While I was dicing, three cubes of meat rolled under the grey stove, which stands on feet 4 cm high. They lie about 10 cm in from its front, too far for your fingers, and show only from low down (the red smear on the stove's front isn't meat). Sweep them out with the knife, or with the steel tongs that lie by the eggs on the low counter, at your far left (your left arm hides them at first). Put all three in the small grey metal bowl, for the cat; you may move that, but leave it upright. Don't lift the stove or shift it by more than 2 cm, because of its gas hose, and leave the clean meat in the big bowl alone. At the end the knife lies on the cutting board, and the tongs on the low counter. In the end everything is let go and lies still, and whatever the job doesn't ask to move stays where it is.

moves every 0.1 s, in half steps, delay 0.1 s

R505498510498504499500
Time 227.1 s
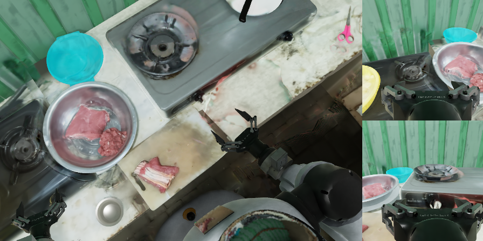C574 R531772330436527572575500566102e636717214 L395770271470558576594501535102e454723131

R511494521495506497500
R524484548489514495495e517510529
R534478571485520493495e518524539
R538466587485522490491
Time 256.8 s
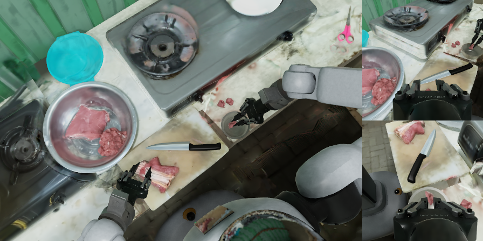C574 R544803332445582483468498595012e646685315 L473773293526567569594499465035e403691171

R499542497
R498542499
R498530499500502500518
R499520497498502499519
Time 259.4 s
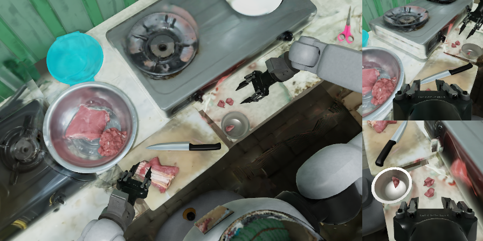C574 R551805359444582487475498597049e643691318 L473773293526567569594499465035e403691171

hold
R496504500
R494508499
R489520498
R487530494500498500500
R485536490
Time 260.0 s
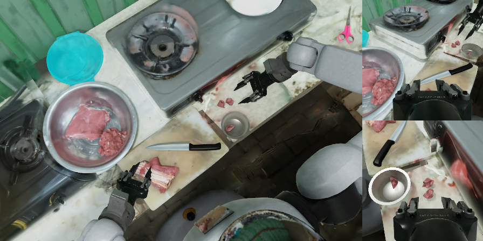C574 R549808359444582487474498597049e642694319 L473773293526567569594499465035e403691171

R481536493
R484532492
R485526493
R492518495498500499460
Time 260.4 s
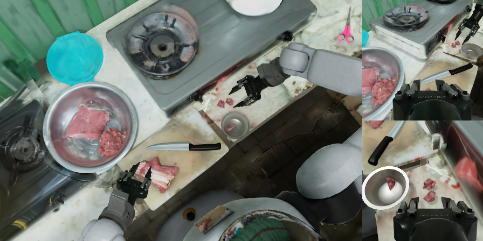C574 R545814357444581486474498596049e640698320 L473773293526567569594499465035e403691171

R495512497498500499460
R501508498500500500462
R501504498500500500479
R501504498500500500482
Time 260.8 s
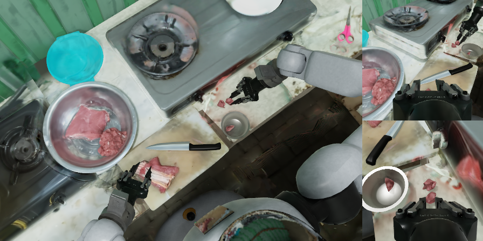C574 R544815357443581486473498596019e639700321 L473773293526567569594499465035e403691171

R503502499499500497482
R503502499499500497482
hold
hold
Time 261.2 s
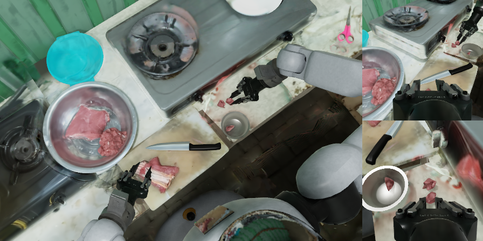C574 R545815357444582486473498596018e639700321 L473773293526567569594499465035e403691171

hold
R499494497
R499486497
R503466495500504500490
R504450493501510498490
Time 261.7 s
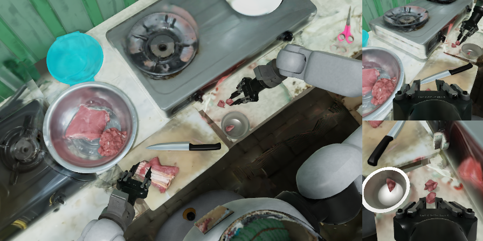C574 R544813356444582486474499597018e641697319 L473773293526567569594499465035e403691171

R504444479501520494490
R503442462500530493490
R505456439499536490490
R509470425500540488490
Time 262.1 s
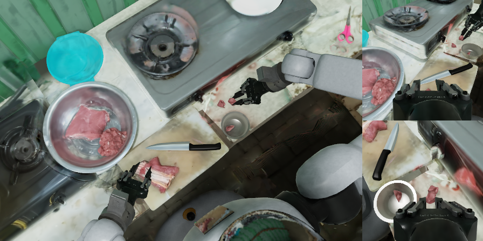C574 R546802352447585500497499600018e645686315 L473773293526567569594499465035e403691171

R507486417499536490490
R508496423497530489490
R504500444498520492490
R502500463499512497490
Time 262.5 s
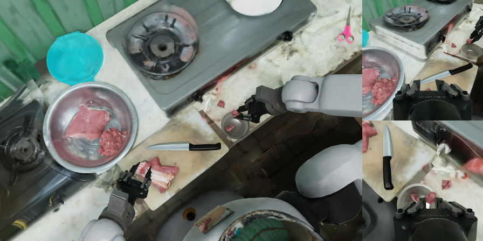C574 R547801338455588511520498598018e648677312 L473773293526567569594499465035e403691171

R503500483498506499490
R503500492
hold
hold
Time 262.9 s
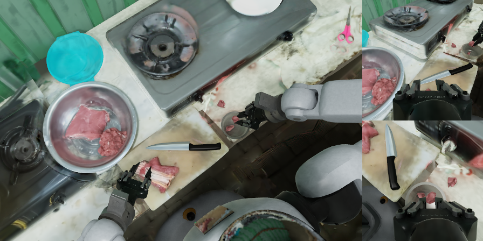C574 R547801336455589512523499597018e648677312 L473773293526567569594499465035e403691171

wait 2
R502508501
R500518500
R498534499
R499544497
R502540497500500500514
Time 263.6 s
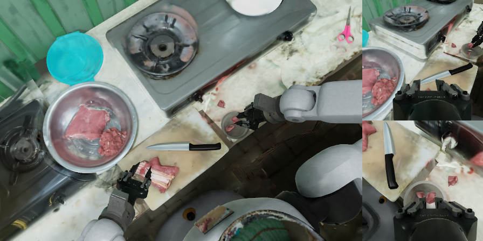C574 R547807336455589512523499597018e647680313 L473773293526567569594499465035e403691171

R501530498500500500513
R500516500500500500510
R500506500
hold
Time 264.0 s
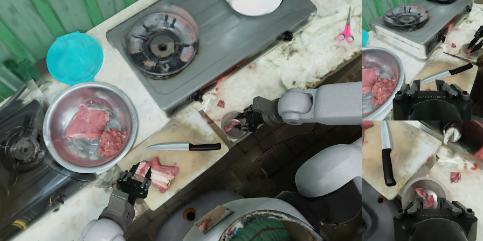C574 R548810336455589512523499597030e647683314 L473773293526567569594499465035e403691171

hold
R498492499
R497482501
R496468510501508498500
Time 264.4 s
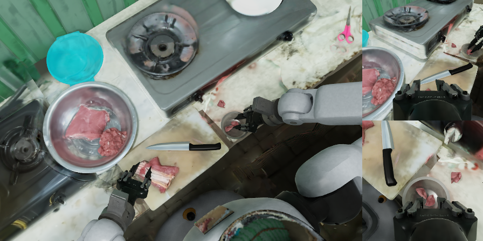C574 R547809335455589512523499597030e647682314 L473773293526567569594499465035e403691171

R495458516499516497500
R485462524498528496506
R483470532498538496506
R475482532498542496508
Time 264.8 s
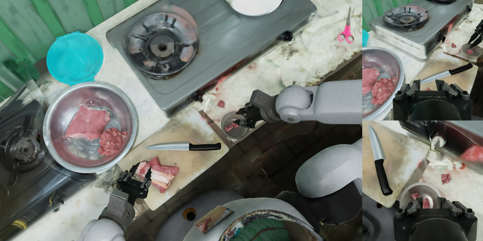C574 R546803341464591520547499588035e646684314 L473773293526567569594499465035e403691171

R476490535496544495505
R472496534496546495507
R472500537498548496505
R474504531497542498507
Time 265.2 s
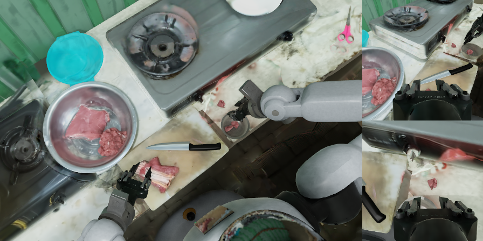C574 R543803347475593527572499569042e643692318 L473773293526567569594499465035e403691171

R479504530498536496500
R484502523499524497500
R484500514500514500500
R495500508500508500500
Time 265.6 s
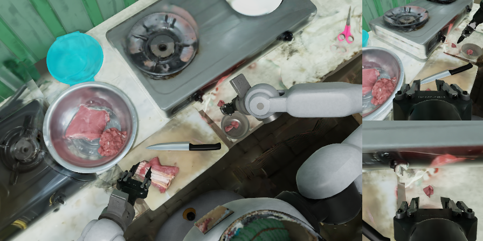C574 R541804351483594530584498554046e639701321 L473773293526567569594499465035e403691171

R495498504
R498498503
R498498503
hold
R497498501
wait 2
R496504502
R495508504
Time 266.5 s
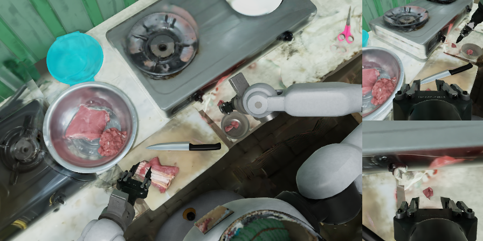C574 R540804351483594530585498553046e638703322 L473773293526567569594499465035e403691171

R496520507
R493530507
R493538507
R495540508
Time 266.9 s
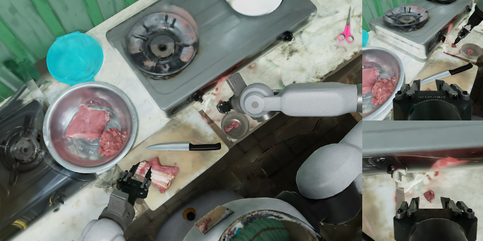C574 R538809353483594531585498553046e636706322 L473773293526567569594499465035e403691171

R497536508
R497530505
R498522503500500500460
R500516500500500500460
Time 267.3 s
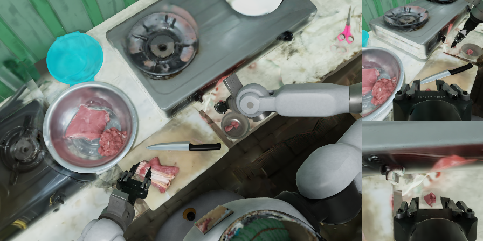C574 R537814355483594531585498553035e634709323 L473773293526567569594499465035e403691171

R503508499498500499465
R502504497498500499480e496492507
R502504497500500500479e499492506
R504504498500500500480
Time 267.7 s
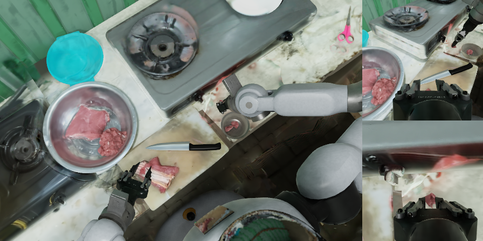C574 R537815355483594531585498552021e633709324 L473773293526567569594499465035e403691171

R504502498
R504502498
R503502499
hold
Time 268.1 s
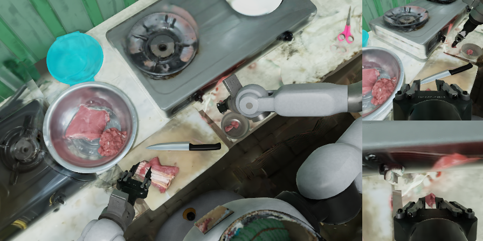C574 R537815355483594531585498552021e633709324 L473773293526567569594499465035e403691171

hold
hold
R503492499
R503482499
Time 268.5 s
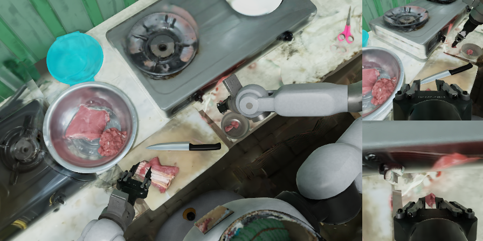C574 R537815355483594530585499552021e634708324 L473773293526567569594499465035e403691171

R505458489500494500490
R508438479502488501490
R522436453503478502490
R534444427503470502490
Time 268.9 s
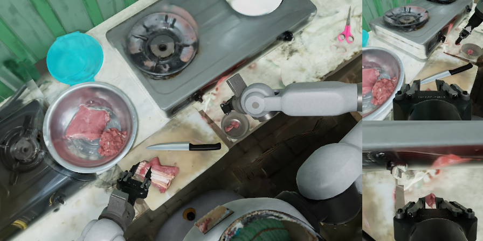C574 R541804348479593529579498562021e640697320 L473773293526567569594499465035e403691171

R545470413500468500490
R543486412500468500490
R536496435500478500490
R523500455500488500490
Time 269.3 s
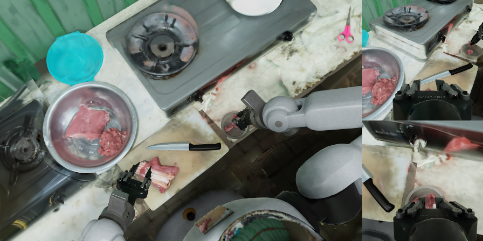C574 R548801334474593525566498575021e646686315 L473773293526567569594499465035e403691171

R509500482
R501500491
R497498501
R497498501
